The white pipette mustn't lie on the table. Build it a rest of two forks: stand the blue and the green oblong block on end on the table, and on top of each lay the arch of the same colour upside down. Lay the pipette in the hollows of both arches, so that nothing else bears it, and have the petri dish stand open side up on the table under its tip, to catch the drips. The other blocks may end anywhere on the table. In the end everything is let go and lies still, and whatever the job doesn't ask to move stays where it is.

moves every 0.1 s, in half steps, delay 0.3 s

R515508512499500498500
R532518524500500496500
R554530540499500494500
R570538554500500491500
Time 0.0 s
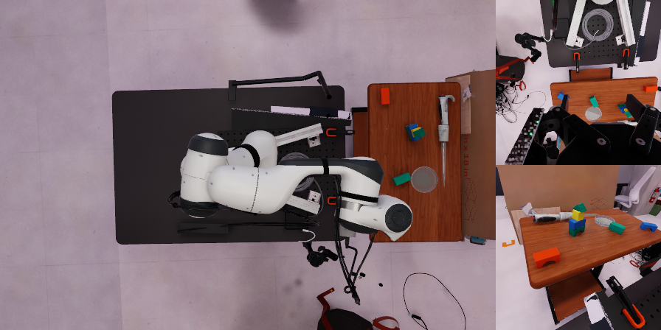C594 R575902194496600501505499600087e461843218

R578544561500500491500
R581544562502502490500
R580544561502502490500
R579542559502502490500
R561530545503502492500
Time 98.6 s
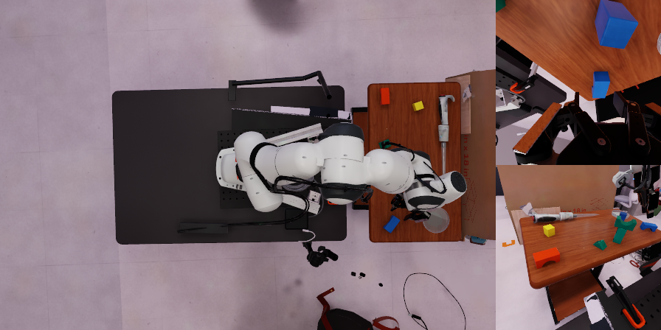C594 R622989176469586460579501439056e552858226

R516524474496494502500
R517520476496494502500
R516514478496496502500
R518510482496496502500
R517510485496496502500
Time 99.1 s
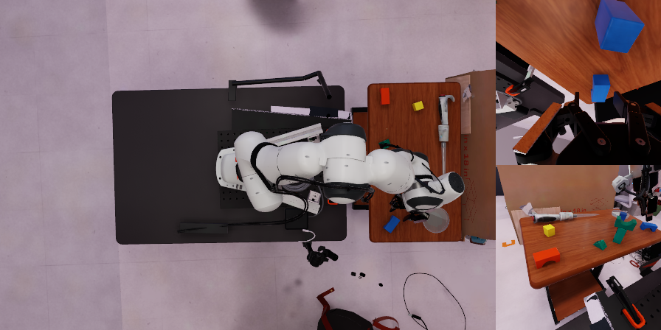C594 R622992174469586459580501440056e554860226

R517510485496496502500
R515510486496496502500
R513510487
R511508490
R506504495
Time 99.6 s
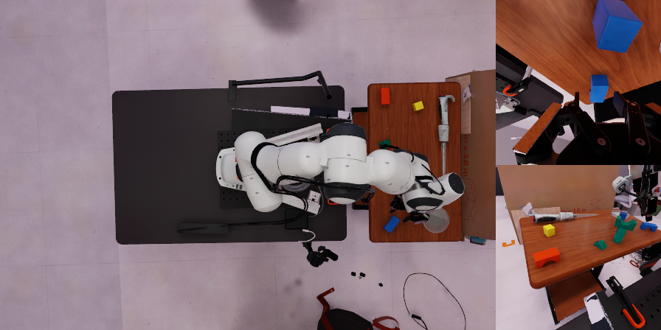C594 R622992174469586459580500441056e554861226

hold
hold
R497496504
R496496502
R495496503
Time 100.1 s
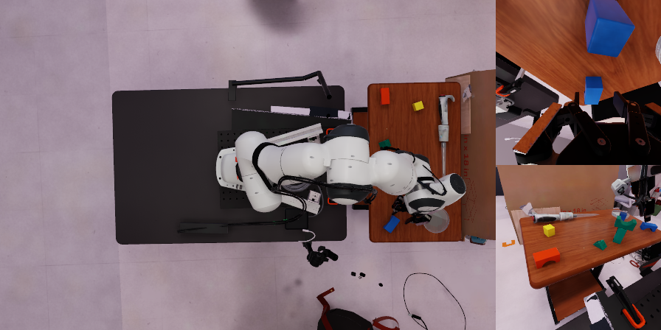C594 R624994172469585457581500442056e556863225

R495496503
R495496503
R495496503
R495496503
R495496503
R490510494
R487522487
R482538478
R481552471
R486554473
R493550477
R499536485
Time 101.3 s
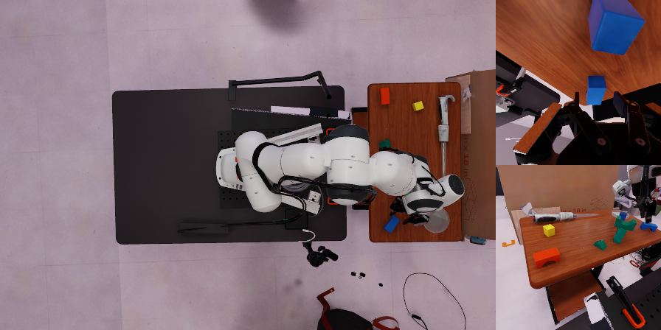C594 R622995171468585458581501441056e557863225

R504524491
R506516495498498496487
R509512495500498496487
R507512496500498496491
R504512496
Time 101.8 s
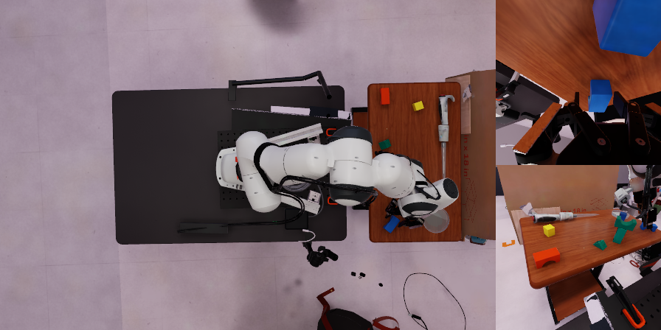C594 R620999168468585458581501441054e559865224

R502510495
R500506496
hold
hold
hold
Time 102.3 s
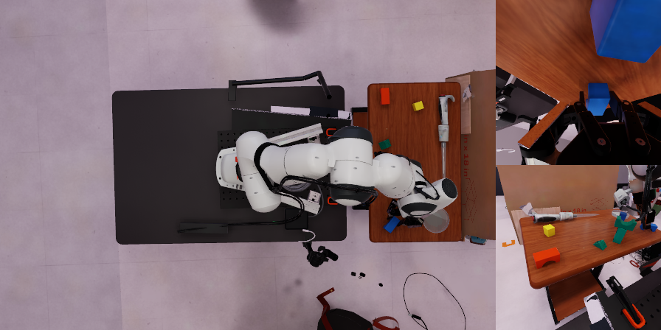C594 R621999168470585458581500442042e559866224

hold
R500498500498500501460
R500498500498500501460
R500498500498500501462
R500498500500502500470
R500498500500502500471
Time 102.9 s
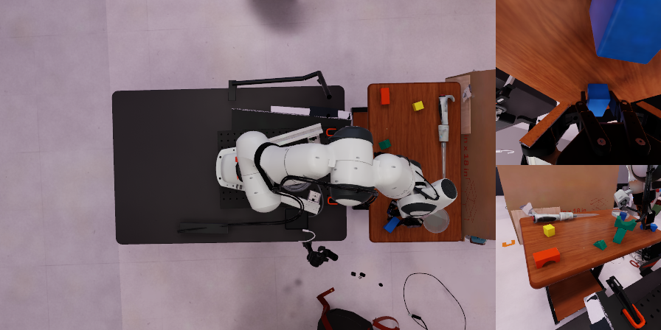C594 R621999167470585457581500442034e559866224

R500498500500500500471
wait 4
R501478502502498499490
R503456501505496497490
R505432502515490490490
R505412502528482484490
R501408502538476478490
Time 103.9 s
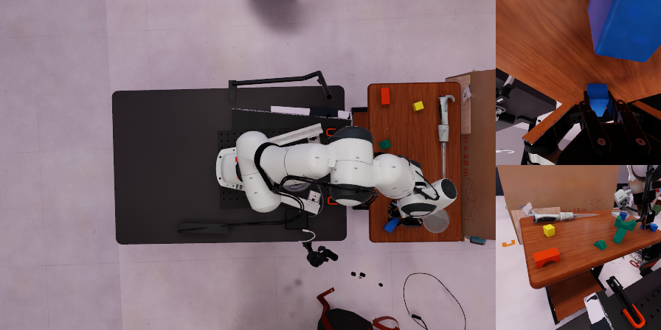C594 R621999167470585457581499442030e559865223

R496410504546474477490
R491422509551474477490
R494432514551472477490
R497444517552472478490
R501452520550470479490
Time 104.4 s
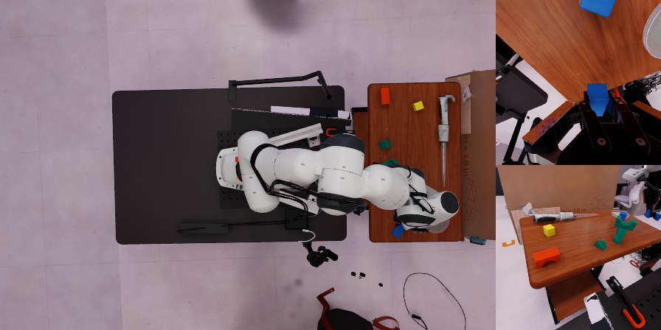C594 R625988165483593468587499451030e550856218

R505464518550470479490
R507470514548472480490
R506480513550472484490
R506482513549472486490
R513486512550470488490
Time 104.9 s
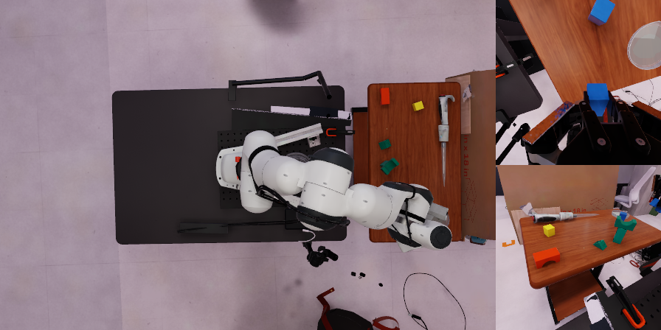C594 R626979165498600496594500466030e539848209

R519490511551470490490
R522502509554470491490
R528512506554472491490
R530522503555472493490
R532528502554472495490
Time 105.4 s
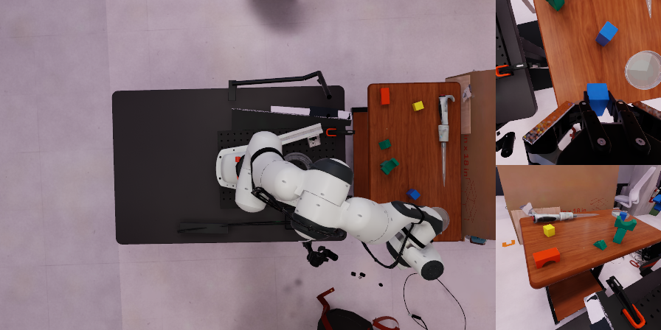C594 R625975165503598522598501481030e537848203

R535532503554472495490
R537536502555474497490
R538542501555474497490
R538546499555474499490
R538552496555474499490
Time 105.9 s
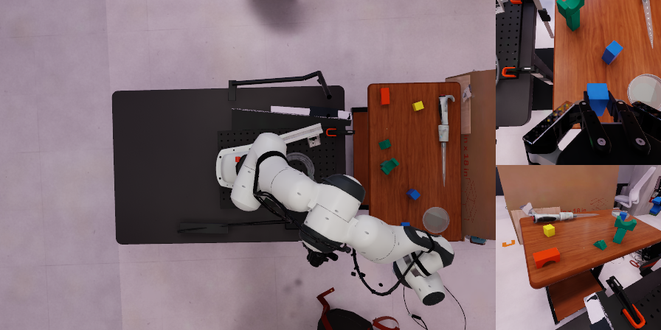C594 R625978166497585553600503501030e546859191

R538554496554476500490
R538546495542482499490
R534540496533488499490
R530530498525492496490
R527520500521494496490
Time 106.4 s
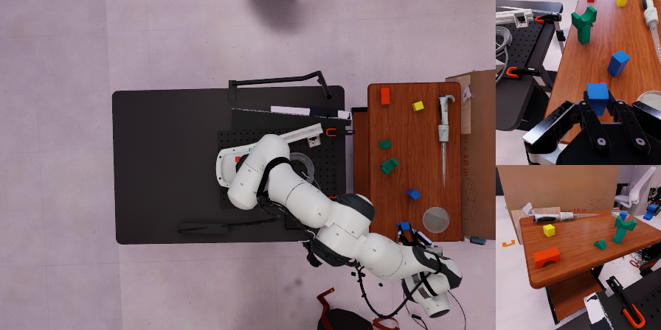C594 R627986166485566574598504517030e556879178

R524514499516494496490
R520510499516496496490
R518512500512498496490
R513514500512500496490
R512512501510500497490
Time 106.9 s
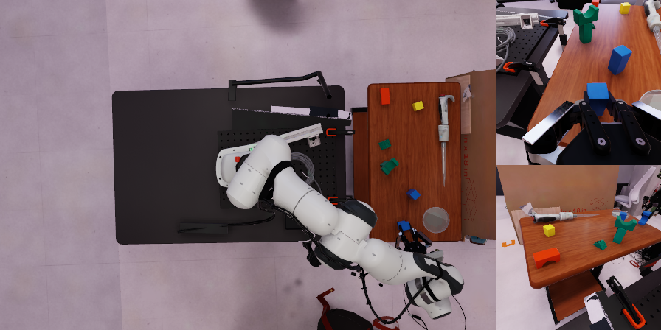C594 R629993166480557579597503523030e560895172

R511506504510500497490
R511502504507500496490
R511502504507500496490
R511502504507502496490
R511502504507502496490
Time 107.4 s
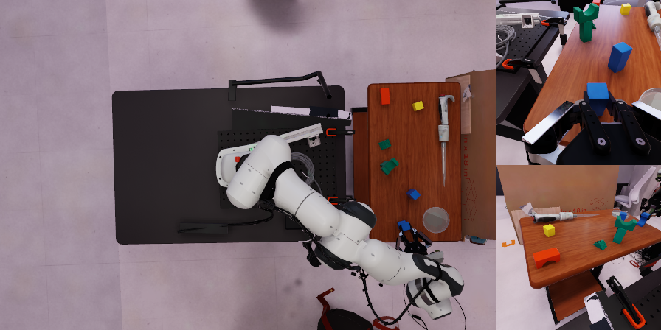C594 R630995165479555581597502524030e560900171

R508502503505502497490
R506502504
R505502502
R504502503
R504502503
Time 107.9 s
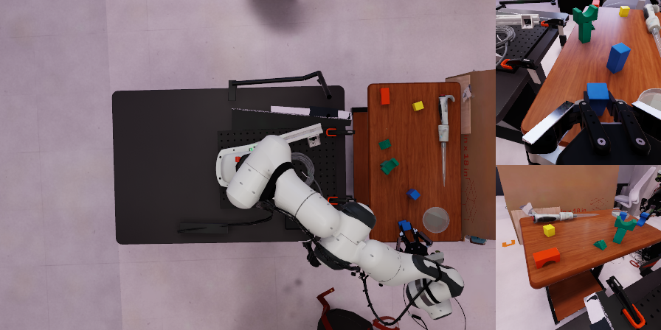C594 R630995165479554582597501524030e560902170

hold
hold
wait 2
R500502500500500500525
R500502500500500500525
R500502500500500500525
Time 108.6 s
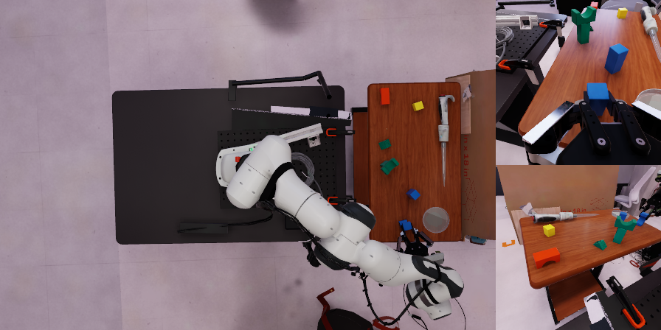C594 R631995165480553583597500524030e560903170

R500500500500500500515
R502496499497500499506
R504494498
R502494499
R500494500
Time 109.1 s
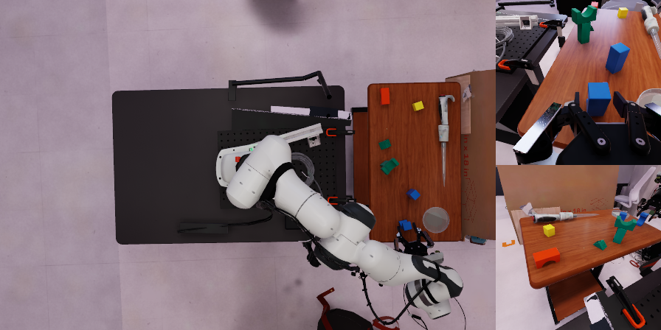C594 R631996166480552583597500524055e560904170

R498494501
R497494499
R496496500
R496498500
R494500501487500497500
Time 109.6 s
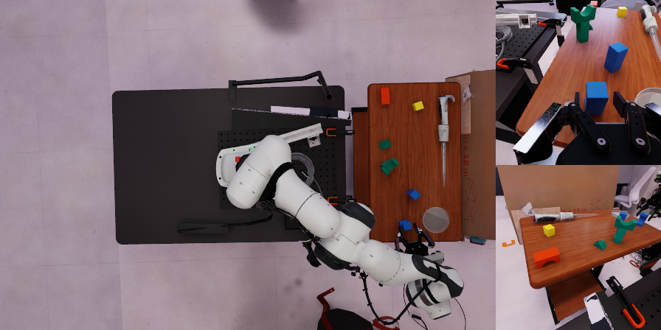C594 R632996166480553582597500523055e560903170

R493502504473500496500
R489500505460498491500
R482492509451496491500
R474488511446496491500
R469486514445496492500
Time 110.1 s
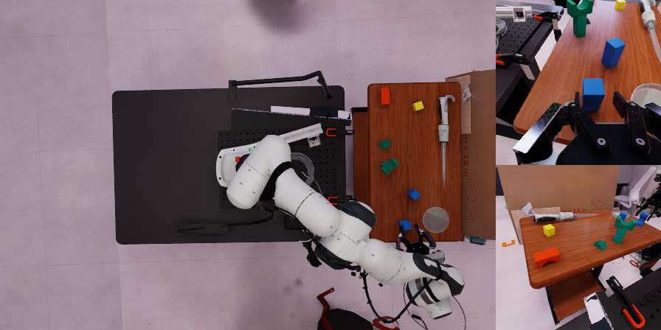C594 R634997165483559579598499522055e560898172

R462490513445496492500
R459492512445496492500
R461494511445496492500
R463494512445498492500
R467494510445500492500
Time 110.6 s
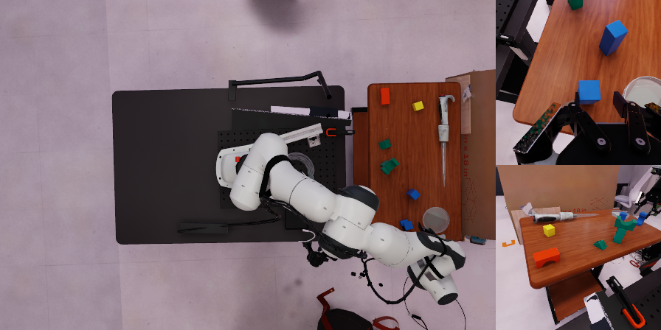C594 R636997165490583554597498522055e559877185

R471494510445500492500
R473494509445500492500
R475494508445500492500
R479494508446502491500
R481494507445502489500
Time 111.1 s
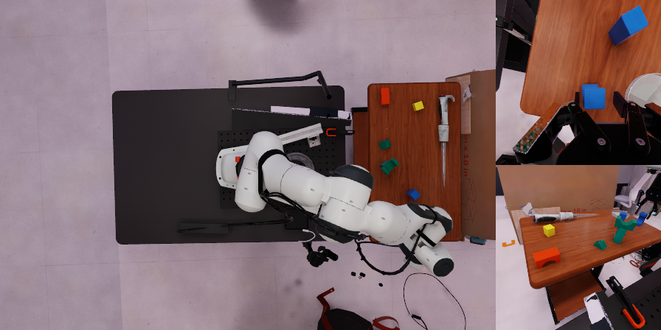C594 R634996165497598522597498524055e554863199

R486494507447500489500
R487494509447500489500
R490494507447500489500
R493496508447500489500
R496498506446500487500
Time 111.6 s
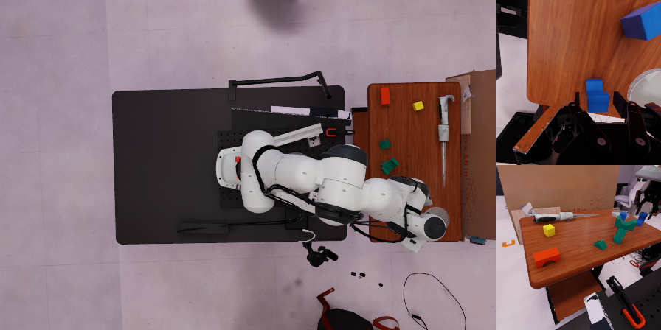C594 R632996165504599486597500523055e551857214

R501504502445500488500
R505508497445498488500
R512508492443498489500
R516506487456496493500
R519506484470496495500
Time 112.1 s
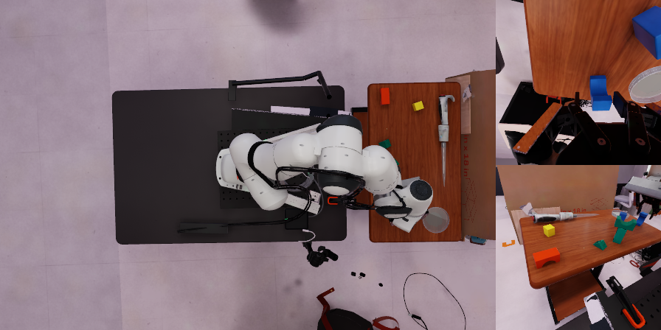C594 R629993168511589456598499522055e551859234

R518504482481496498500
R516500478488496499500
R516498483493496499500
R517498489494496501500
R515502495
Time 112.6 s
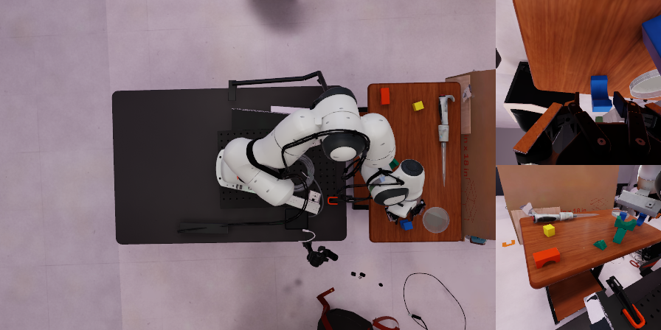C594 R629994168514579440598499522055e552868253

R513504498
R507506496
R501506497
R499504498
R498504501
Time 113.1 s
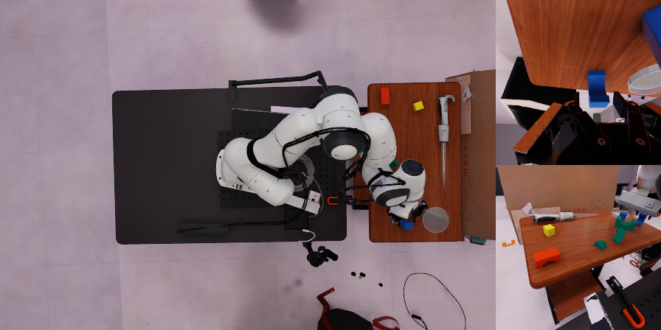C594 R631993167516577438597499524055e553870253

hold
R497502504
R497500504
R497498504
R497498504
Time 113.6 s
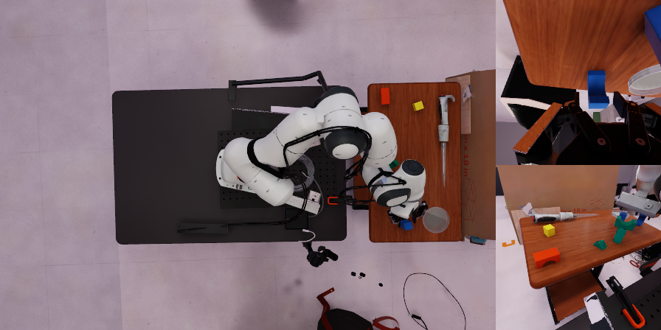C594 R631994166515576437597500524055e553871254

R497498504
R497498504
R497498504
R504502498502496499500
R508508494502490499500
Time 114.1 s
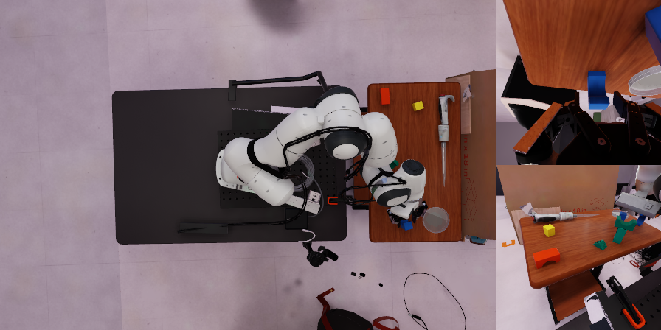C594 R631994166515576437597500524055e554871253

R510512488502490499500
R512514487502490499500
R511510490502492499500
R510506493499492498500
R510504497499492498488
R508504498499492498488
R508504498499492498491
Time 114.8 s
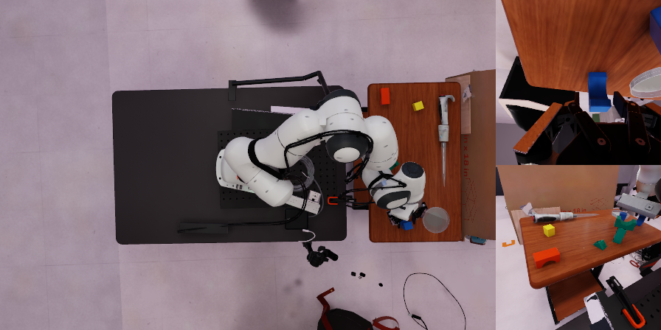C594 R631996165516577438597500525055e555871251

R507504496499492498500
R504504496498494501500
R499504494
R497504495
hold
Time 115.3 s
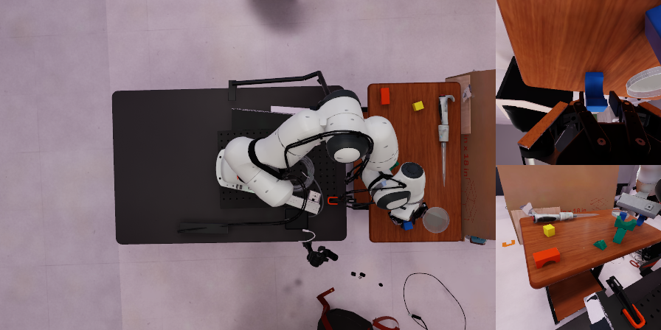C594 R632996165518577439596499527043e555871251

hold
hold
R500496500502500499460
R500496500502500499460
R500496500500500500461
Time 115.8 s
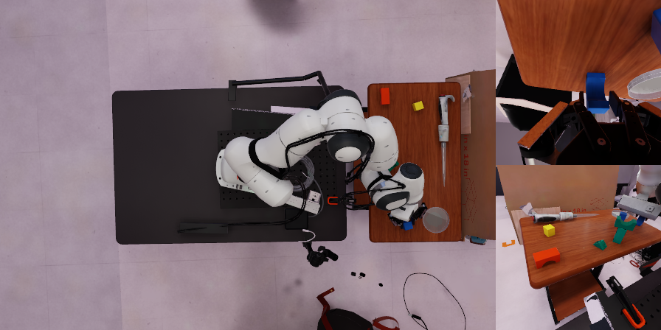C594 R632996165518577439596500529043e556873252

R498498501500500500470
R499498503500500500471
R499498503500500500471
hold
hold
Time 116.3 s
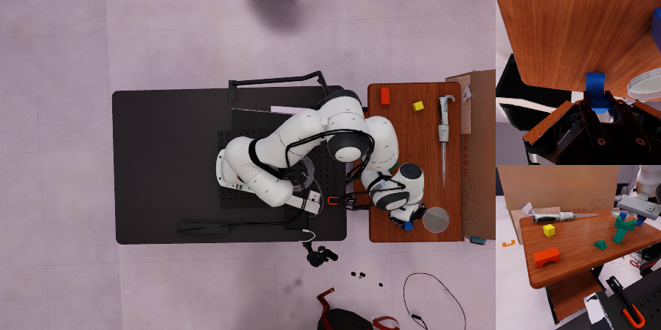C594 R632996164518577439596500529030e556873252

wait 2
R499478503503502501490
R498458505505504502490
R498438514518514504490
R496424522529522508490
R496420531540528509490
R499422534548532507490
R502428535550532506490
R502436535552532505490
R503446537549532504490
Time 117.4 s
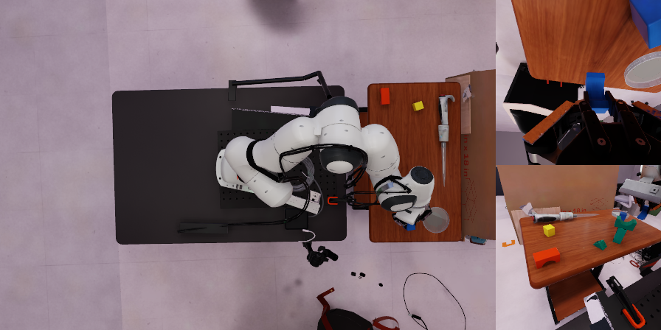C594 R632987166511583445598500520030e550862243

R503456537549530504490
R504464538547530503490
R503470537546530502490
R505476536545532500490
R505480536546532497490
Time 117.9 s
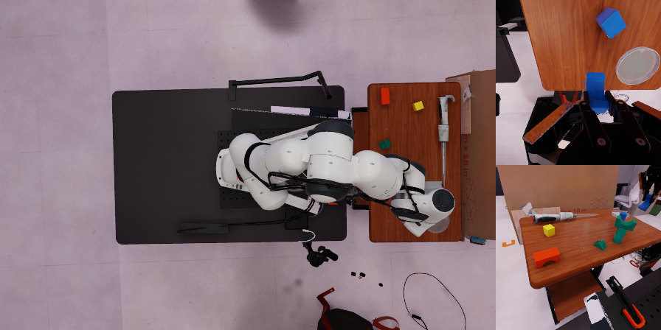C594 R633977171502596472600498499030e543850227

R505484536546532497490
R505486536546530494490
R505490536546530493490
R505494538545530491490
R505498538546530490490
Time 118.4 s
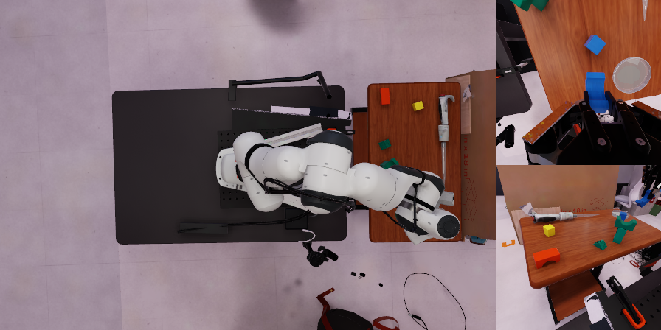C594 R633973176502600498598498479030e541848220

R506502539546530488490
R504506538545530486490
R501510538544530485490
R499514538543530483490
R500518540543530483490
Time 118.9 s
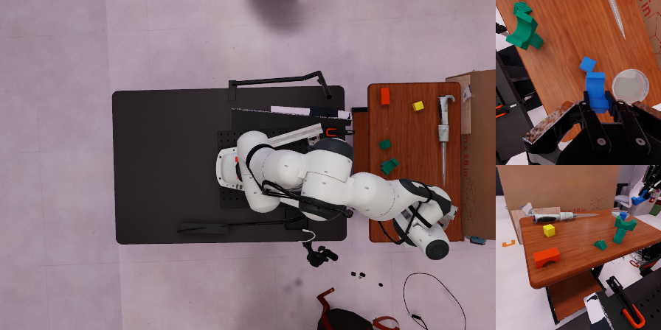C594 R635974181513596523592497461030e540848215

R502520539542530481490
R503524537541530479490
R504526534538528478490
R504526530535524480490
R504524525529520483490
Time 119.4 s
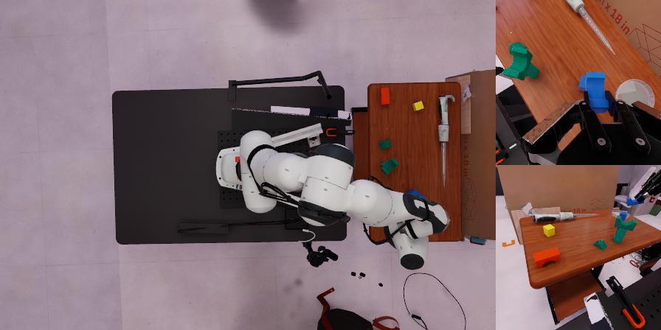C594 R636977186532585541582497443030e540849212

R504518521521514489490
R505514520520512490490
R508514521520510490490
R508514521519512488490
R507518519519512488490
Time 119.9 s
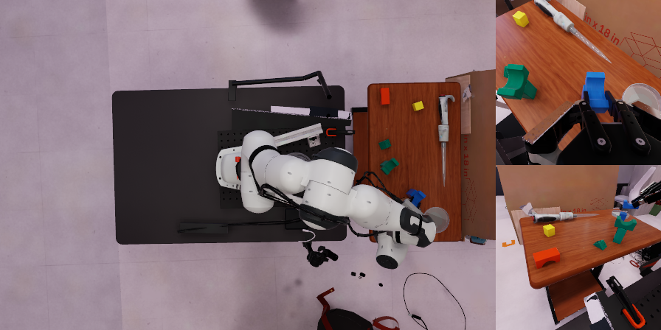C594 R636981189548574548573497432030e542850209

R505516515516510492490
R504510512513506495490
R505506509512504496490
R506502508510502497490
R507500510508502498490
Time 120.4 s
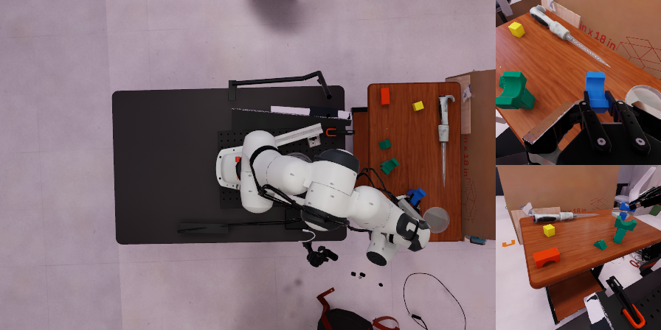C594 R636983191555567549568497427030e543851209

R505502511509502500490
R504502507507500501490
R504504503
R504502500
R505500497
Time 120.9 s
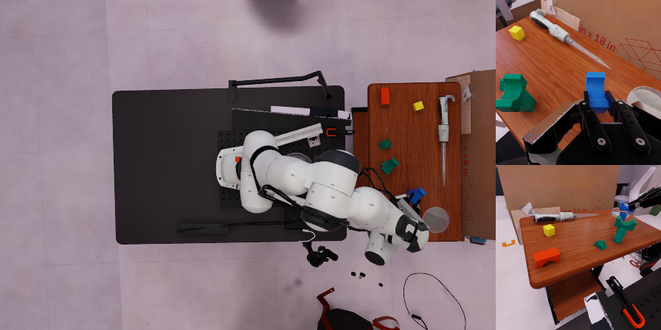C594 R636983192556565551568498427030e543851208

R506500499
R504500500
hold
hold
hold
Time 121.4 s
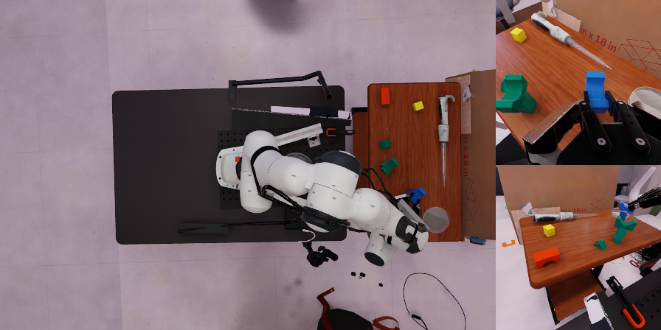C594 R637984192557564552568500427030e544852208

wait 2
R500506500
R500512500
R500516500500500500490
R500518500
R502518499
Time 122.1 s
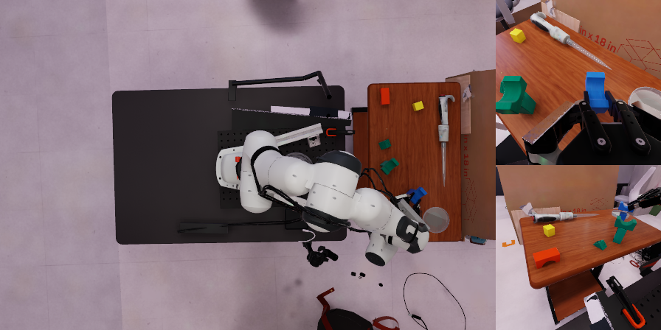C594 R637984192556564552568500426030e545852208

R504512498
R504506498
R506500499
R504500498
hold
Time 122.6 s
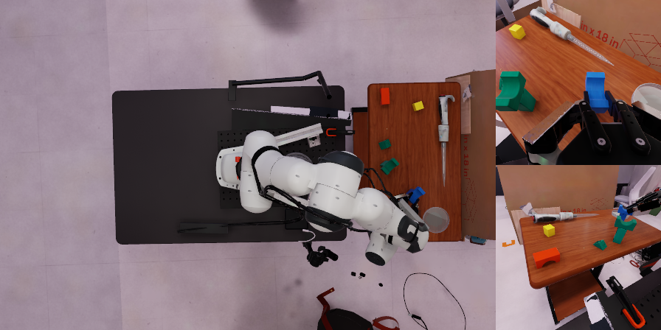C594 R636987192555565552568501427030e546853207

hold
hold
hold
hold
hold
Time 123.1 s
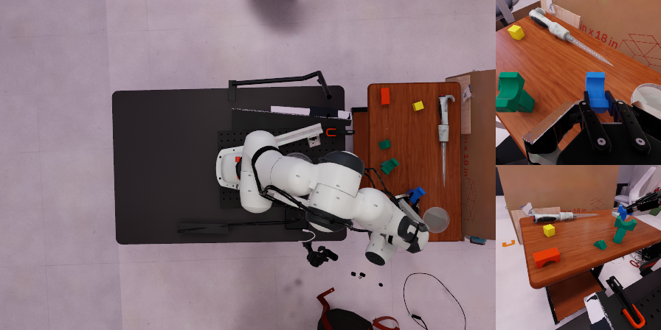C594 R637987192556565552567501426030e546854207

hold
hold
hold
R498500501500500500525
R498500501500500500525
